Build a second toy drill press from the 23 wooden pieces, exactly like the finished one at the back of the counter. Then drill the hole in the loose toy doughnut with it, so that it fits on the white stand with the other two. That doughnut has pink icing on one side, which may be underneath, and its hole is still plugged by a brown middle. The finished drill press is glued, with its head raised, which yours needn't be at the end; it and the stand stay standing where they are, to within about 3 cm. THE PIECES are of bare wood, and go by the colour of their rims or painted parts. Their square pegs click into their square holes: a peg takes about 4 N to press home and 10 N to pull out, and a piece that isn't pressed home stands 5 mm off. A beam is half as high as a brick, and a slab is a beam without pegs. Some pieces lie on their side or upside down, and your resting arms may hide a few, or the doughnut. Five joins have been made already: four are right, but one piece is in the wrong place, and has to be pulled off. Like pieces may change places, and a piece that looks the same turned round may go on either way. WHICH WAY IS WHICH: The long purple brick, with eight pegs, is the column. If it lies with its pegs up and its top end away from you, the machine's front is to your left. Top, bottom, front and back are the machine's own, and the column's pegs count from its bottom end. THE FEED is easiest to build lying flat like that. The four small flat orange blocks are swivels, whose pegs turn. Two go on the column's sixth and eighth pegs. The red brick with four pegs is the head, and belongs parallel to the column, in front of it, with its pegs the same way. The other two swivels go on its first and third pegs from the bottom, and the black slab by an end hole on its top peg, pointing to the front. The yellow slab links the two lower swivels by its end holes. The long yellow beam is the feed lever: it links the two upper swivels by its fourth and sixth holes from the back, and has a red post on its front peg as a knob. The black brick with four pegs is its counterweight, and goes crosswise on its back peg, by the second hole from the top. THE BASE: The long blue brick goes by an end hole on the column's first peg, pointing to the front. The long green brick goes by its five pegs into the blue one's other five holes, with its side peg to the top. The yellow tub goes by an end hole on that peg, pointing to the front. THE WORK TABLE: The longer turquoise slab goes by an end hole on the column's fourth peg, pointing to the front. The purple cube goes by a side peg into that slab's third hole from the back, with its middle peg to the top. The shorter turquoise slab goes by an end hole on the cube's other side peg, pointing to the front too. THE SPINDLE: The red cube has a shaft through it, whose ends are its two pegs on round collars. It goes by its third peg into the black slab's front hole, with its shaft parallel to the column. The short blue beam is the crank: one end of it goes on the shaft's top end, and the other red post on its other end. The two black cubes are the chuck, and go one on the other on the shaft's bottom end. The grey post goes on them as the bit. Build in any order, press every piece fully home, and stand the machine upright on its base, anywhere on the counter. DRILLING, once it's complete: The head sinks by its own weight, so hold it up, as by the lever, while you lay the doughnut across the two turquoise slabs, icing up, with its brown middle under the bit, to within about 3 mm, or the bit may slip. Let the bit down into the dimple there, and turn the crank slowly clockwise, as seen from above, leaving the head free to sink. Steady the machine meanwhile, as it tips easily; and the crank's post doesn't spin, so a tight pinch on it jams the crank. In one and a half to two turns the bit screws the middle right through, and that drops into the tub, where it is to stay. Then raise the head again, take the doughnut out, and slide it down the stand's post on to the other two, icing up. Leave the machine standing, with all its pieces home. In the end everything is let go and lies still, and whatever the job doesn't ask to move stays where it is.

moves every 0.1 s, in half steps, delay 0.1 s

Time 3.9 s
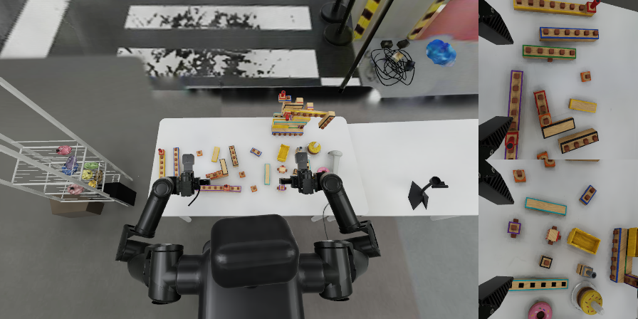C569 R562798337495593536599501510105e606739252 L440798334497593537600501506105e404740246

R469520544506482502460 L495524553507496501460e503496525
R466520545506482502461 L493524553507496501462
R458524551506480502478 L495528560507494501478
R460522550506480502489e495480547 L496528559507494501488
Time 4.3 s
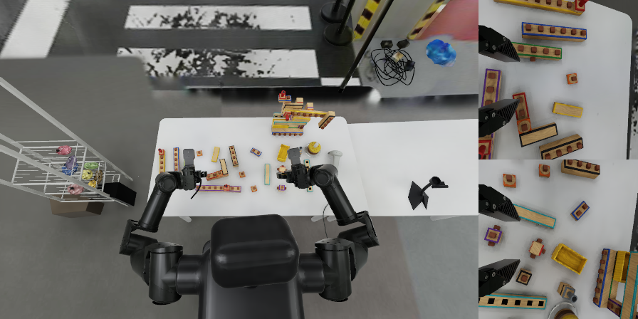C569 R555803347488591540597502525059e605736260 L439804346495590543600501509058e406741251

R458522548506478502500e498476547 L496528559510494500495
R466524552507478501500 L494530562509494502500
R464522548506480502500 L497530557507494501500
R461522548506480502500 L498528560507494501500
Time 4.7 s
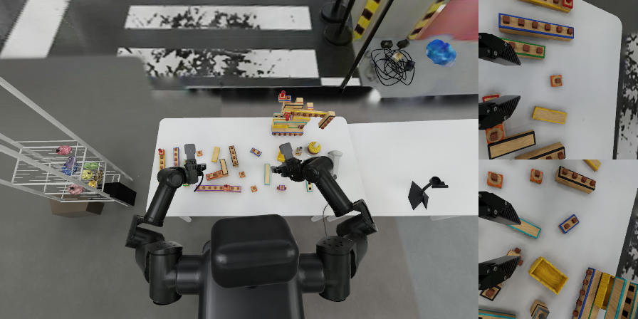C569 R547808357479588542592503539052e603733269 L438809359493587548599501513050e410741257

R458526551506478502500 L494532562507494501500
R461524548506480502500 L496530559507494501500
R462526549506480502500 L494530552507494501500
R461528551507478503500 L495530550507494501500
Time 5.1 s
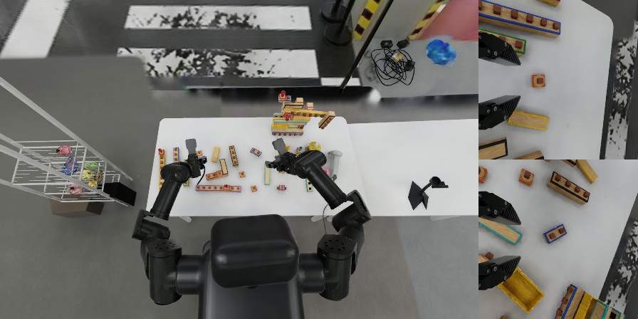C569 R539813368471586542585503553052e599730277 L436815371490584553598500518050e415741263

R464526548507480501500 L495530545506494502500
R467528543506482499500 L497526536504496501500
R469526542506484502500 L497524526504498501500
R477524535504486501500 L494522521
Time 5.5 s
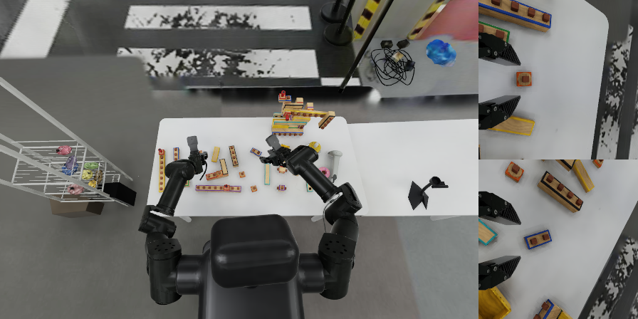C569 R530818377462583542576501565052e592729284 L436820380488581557598500521050e420740268

R489516520503492500500 L498516509502498501500
R490514515502494501500 L498512509
R489516514502494501500 L498514509
R489516514503494500500 L498514506
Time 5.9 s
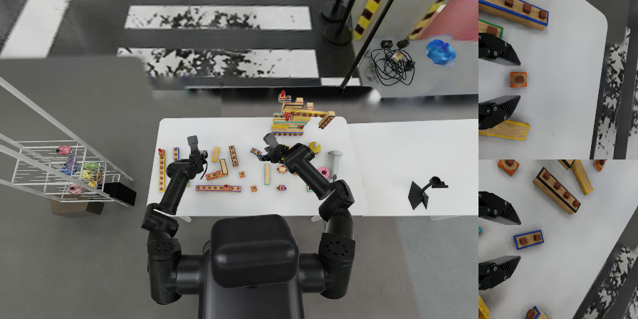C569 R527821382459581541571501571052e586728288 L435824383487581558598500522050e422740271

R491514511 L498508506
R495510506500498500500 L499506504
R493508505 L500502503
R494510508
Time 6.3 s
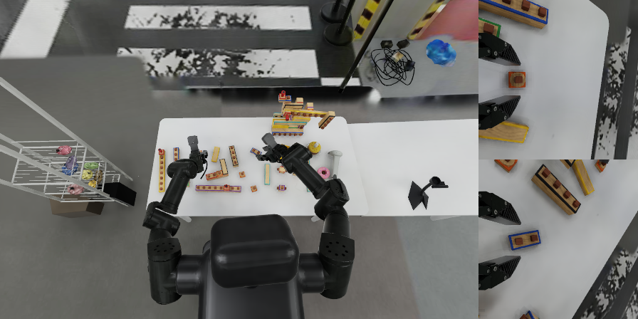C569 R526824384457581540569500573052e582728289 L435825384487581558598501522050e423740272

R494512508
R495512506
R497508503
hold
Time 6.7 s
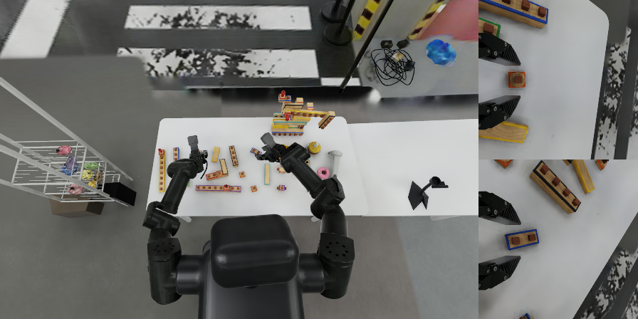C569 R525826385457581540569500573052e579729290 L435825384487581558598501522050e423740272

hold
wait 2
L497512507500498497500
L493522515
L492526516
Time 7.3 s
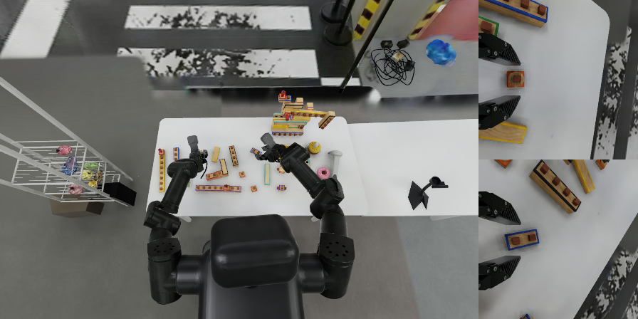C569 R524826385457581540569500573052e578729290 L434827385487581558597499522050e425739273

L493526518
L496520512
L497512507
L497504503499500502460
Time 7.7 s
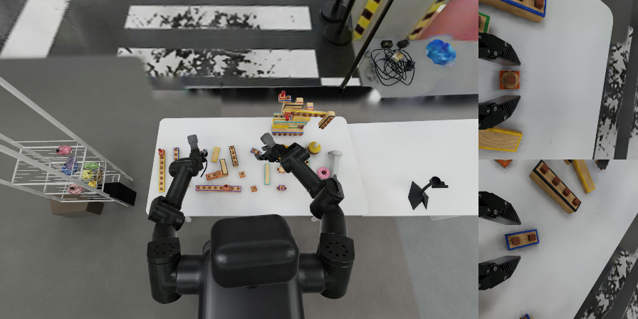C569 R524826385457581540569500573052e578729290 L433831388487581558597499523050e428737278

L500500500500500500460
L500500500500500500460
L498502499500500500471
L497502497500500500471
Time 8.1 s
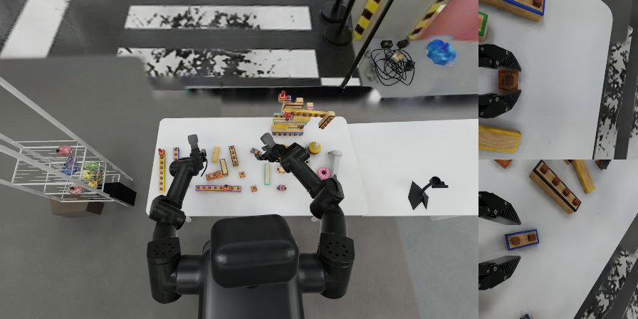C569 R524826385457581540569500573052e578729290 L434831388487581558597499522030e429737278

L498500499500500500471
L501482496500504500490
L502464494500510500490
L508466484500522500490
L514474473500532500490
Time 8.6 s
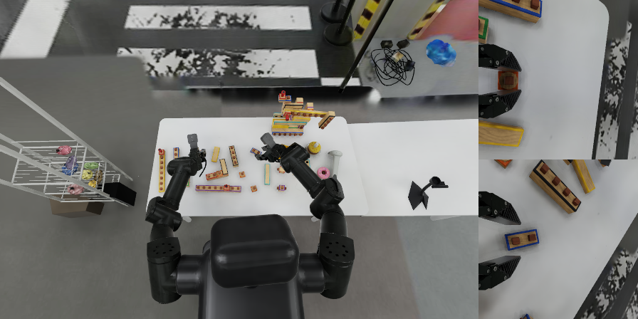C569 R524826385457581540569500573052e578729290 L434827387491581558599499517030e424737276

L516484464500538500490
L519486464502538501490
L517486463500538503490
L522488461499538502490
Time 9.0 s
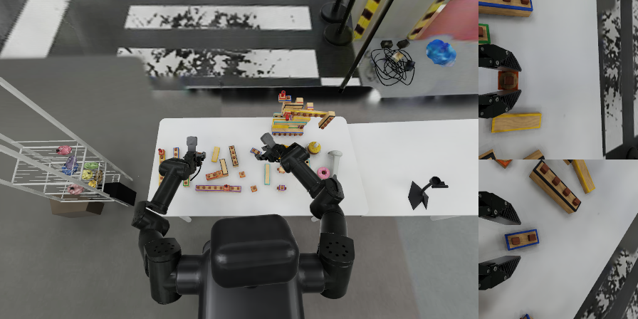C569 R524826385457581540569500573052e578729290 L438823381506580559600499491030e413735270

L517486463499538502490
L517488463499538502490
L516486464502538501490
L518484465502538501490
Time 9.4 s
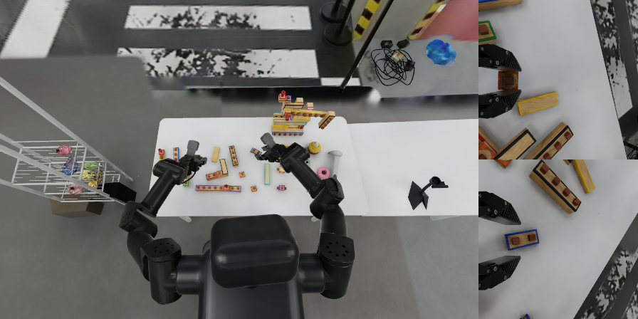C569 R524826385457581540569500573052e578729290 L442820373522581555593500464030e404731267

L517484463500536500490
L518484465500536500490
L517484467502538501490
L518486465502538501490
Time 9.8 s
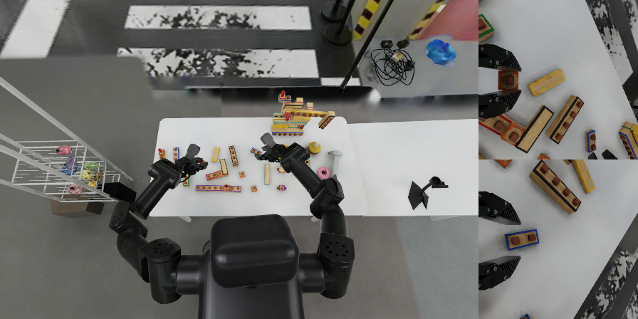C569 R524826385457581540569500573052e578729290 L445817366536581547580500440030e398726265

L517486463500536500490
L517486463500536500490
L515486466500538500490
L516488464500538500490
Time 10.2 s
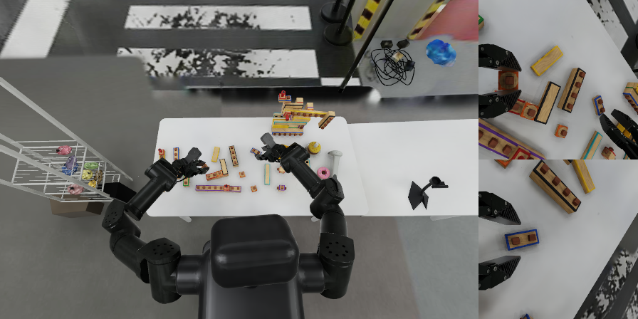C569 R524826385457581540569500573052e578729290 L449815358547581536560500420030e394722264

L515492466502536501490
L515496466500534503490
L508498478499520502490
L504506488500518500490
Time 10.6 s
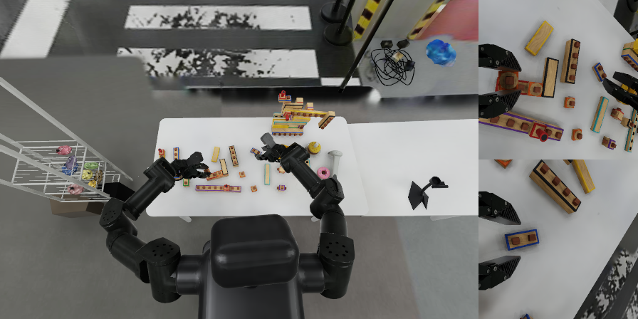C569 R524826385457581540569500573052e578729290 L453813351554581523539500408030e392720264

L502516488500520500490
L504518488500518500490
L505512494500512500490
L501510498e510512500
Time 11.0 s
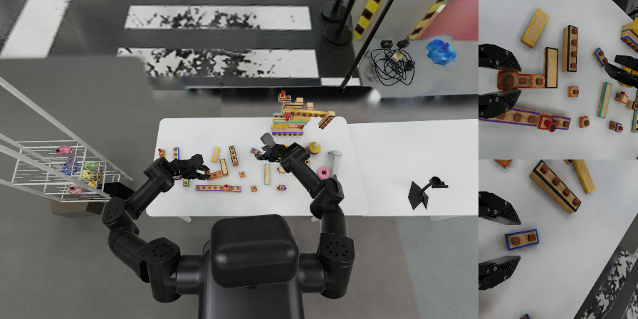C569 R524826385457581540569500573052e578729290 L453816349557581516527501404030e394721266

L502512501
L503514500
L503514500
L502510501
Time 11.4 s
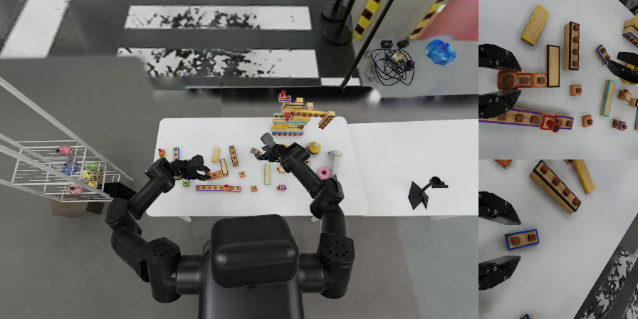C569 R524826385457581540569500573052e578729290 L453818349557581515525501403030e395722266

L502506501
hold
hold
hold
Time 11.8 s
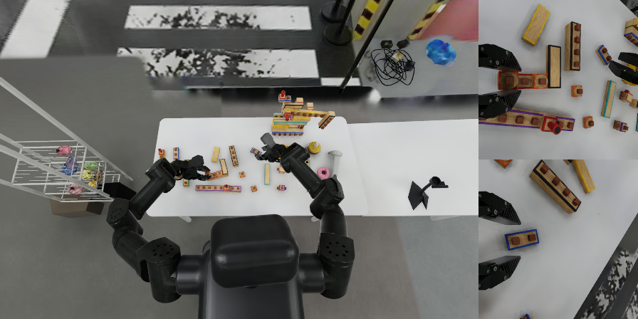C569 R524826385457581540569500573052e578729290 L453819349557581516526501403030e396723266

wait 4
L500502497
L499504494
L498504496
L498502499
L497502500
L497504500
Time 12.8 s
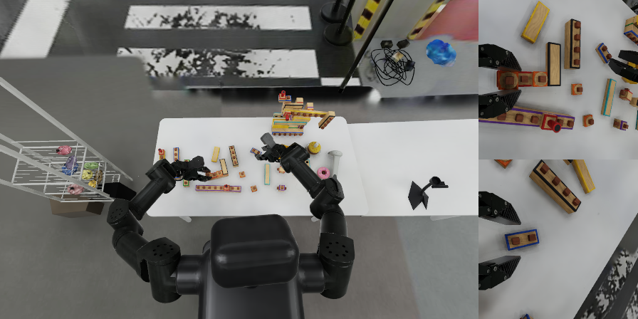C569 R524826385457581540569500573052e578729290 L454820348557581515525500403030e396723266

L497504500
L499504502
L500504500
L500504500
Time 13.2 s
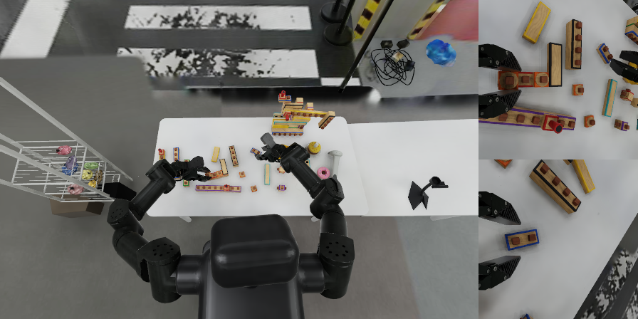C569 R524826385457581540569500573052e578729290 L453820348557581515525500403030e396724266

L500504500
L500504500
L500504500
L500506503
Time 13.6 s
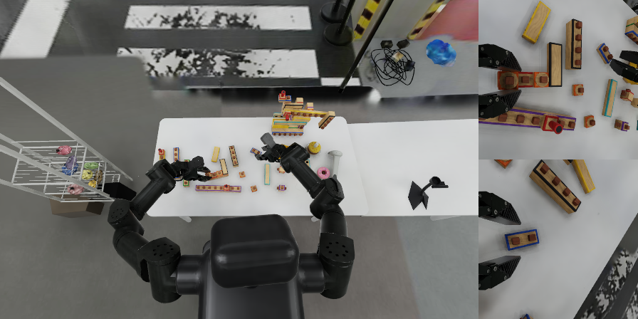C569 R524826385457581540569500573052e578729290 L453821348557581515525501403030e397724266

L502506501
L502506501
hold
hold
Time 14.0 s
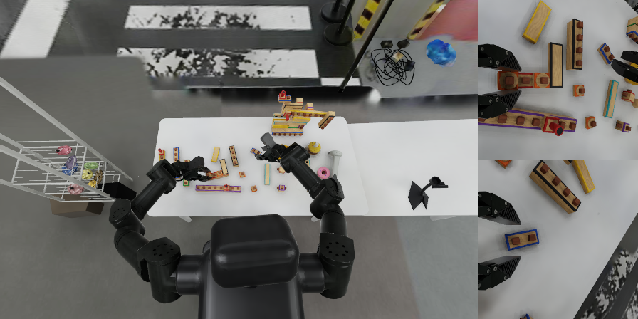C569 R524826385457581540569500573052e578729290 L454822349557581516526501403030e397724267

hold
hold
L498504499
L498508499
L498510496
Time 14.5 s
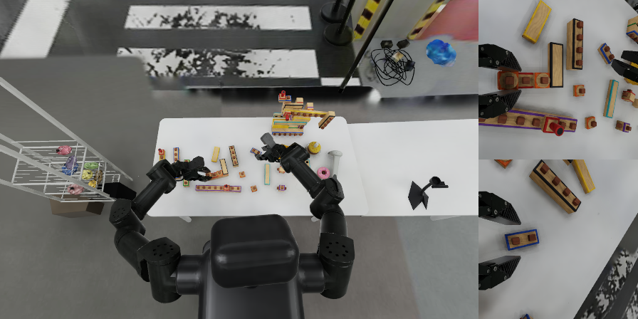C569 R524826385457581540569500573052e578729290 L454822349557581516525501403030e398725267

L497514495497500500490
L496514492
L496512492
L496510492497500503490
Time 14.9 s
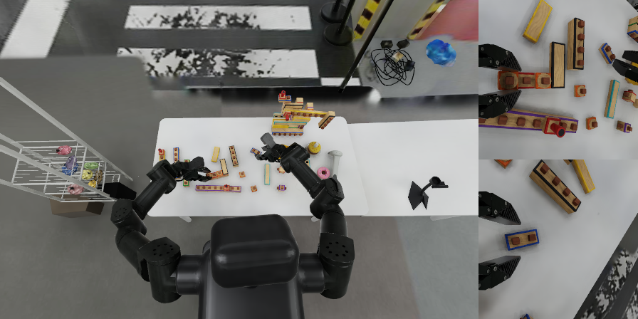C569 R524826385457581540569500573052e578729290 L454823349557581515525500403030e398725267

L495512491
L495510491
L495510491
L495510491
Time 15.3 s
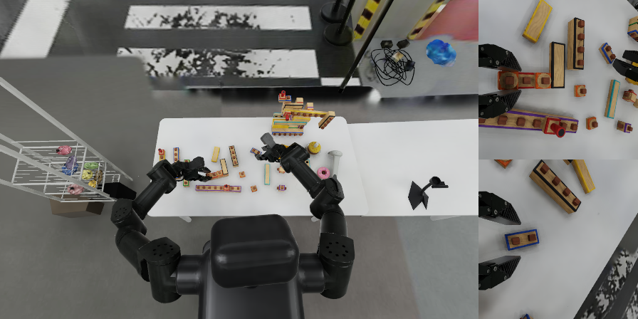C569 R524826385457581540569500573052e578729290 L454824349557581515525500403030e398725267

L495510491
L495510491
L495510491
L495510491
L495510491
L498506496
L500500500500500500490
L500500500500500500514
L500502497500500500514
L500502497500500500512
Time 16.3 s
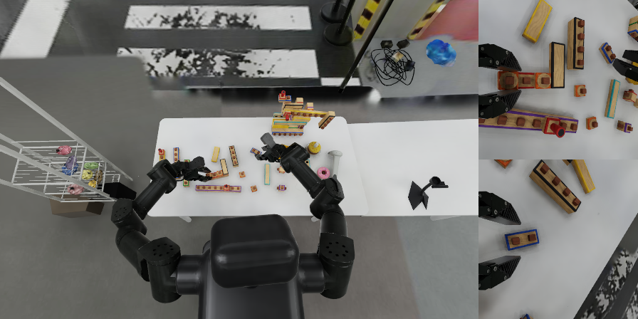C569 R524826385457581540569500573052e578729290 L454824349557581515525500403034e398725267

L498502499500500500506
hold
hold
hold
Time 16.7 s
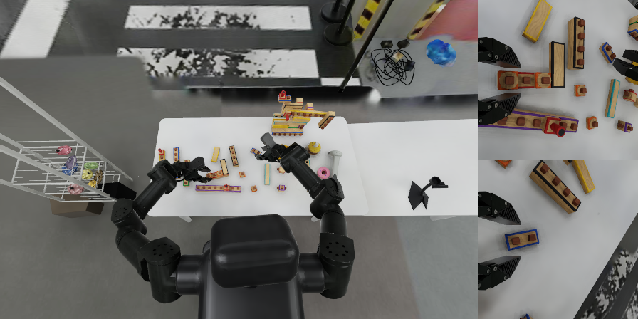C569 R524826385457581540569500573052e577729291 L454824349557581515525500403042e398725267

hold
R495510503
R490520510
R487526510
R490528512
R495522509
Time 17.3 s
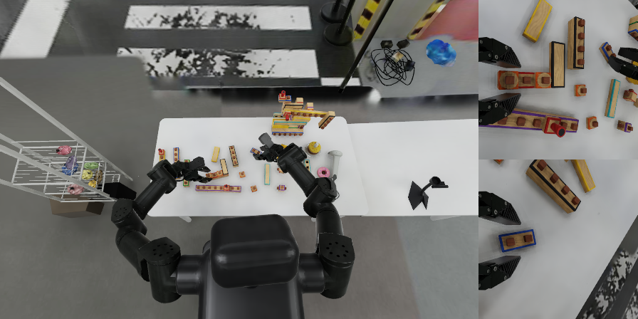C569 R522830387457581540568500573052e571728292 L454824349557581515525500403042e398725267

R499514504
R503506503498500499460
R503502503500498500460
R503500503501500498460
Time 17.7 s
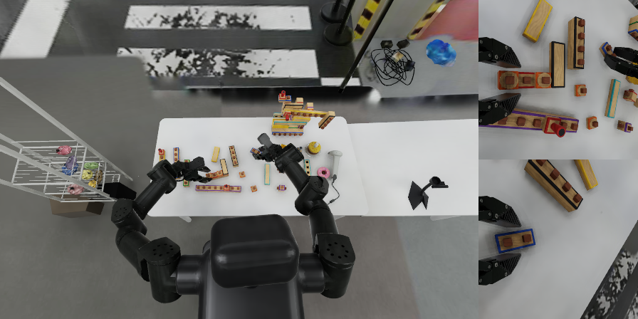C569 R521832388457581540568500573038e563727294 L454824349557581515525500403042e398725267

R503502500500500497468
R498500499500500500468
R501502498500500500468
R510482490 L490484497
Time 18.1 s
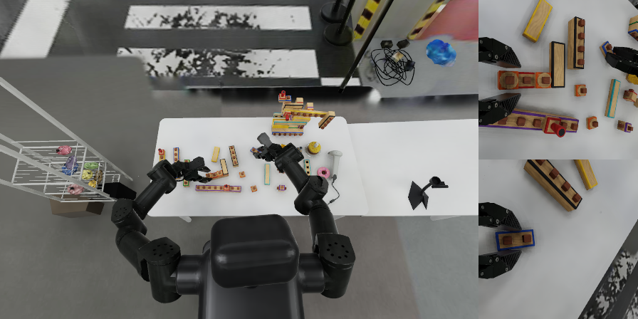C569 R521832388457581540568500573032e565727294 L454824349557581515525500403042e398725267

R521464481 L479468494
R529460464502504501490 L487468487501504496507
R532468451500510503490 L507472482500508490507
R527476447500510503490 L512480479500508490505
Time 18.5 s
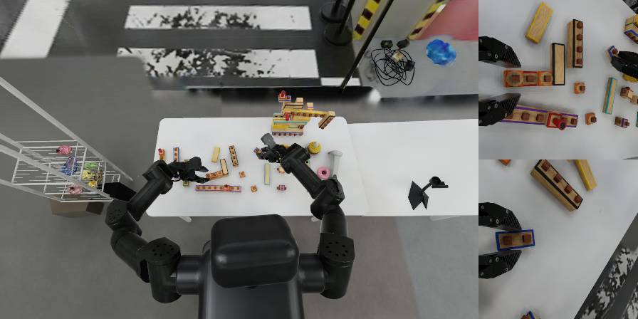C569 R527826383459581542571499571032e581729289 L452819346559580514523500403045e395723265

R532480448500510500490 L523488475502510488500
R535482444500510500490 L537492468501514483500
R537484445500510500490 L541496466501514483500
R538488443499510502490 L538498469501514483500
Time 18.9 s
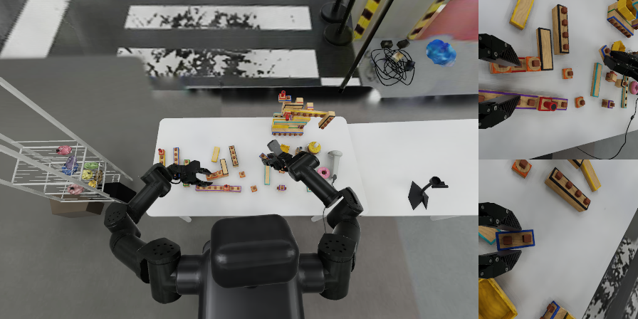C569 R534822373463581545576499564032e596731279 L457817341567573510514500401048e394724263

R538488441500510503490 L541496469501514483500
R540488442500512500490 L537498471503512484500
R539490439500512500490 L533500472501512486500
R540488442500510500490 L529504477500510487500
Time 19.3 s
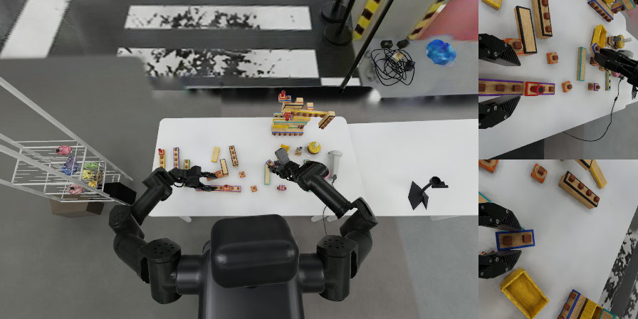C569 R543820362466581548582500558032e607731268 L465816334576565503504500400048e397727263

R541490443500510500490 L525504482500508490500
R538488443500512500490 L514510489499506494500
R541490440500512500490 L505516497
R540492442500510500490 L503518500500502497500
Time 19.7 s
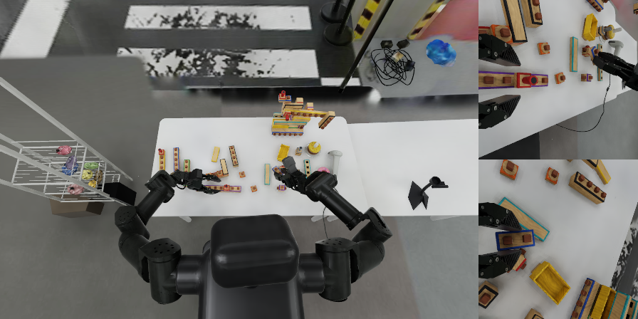C569 R551817350471581551586500550032e616728258 L469818331580560499499500400048e401730263

R541492440500510500490 L501510498
R542492439500512500490
R541494440498512499490
R539496439497510500490
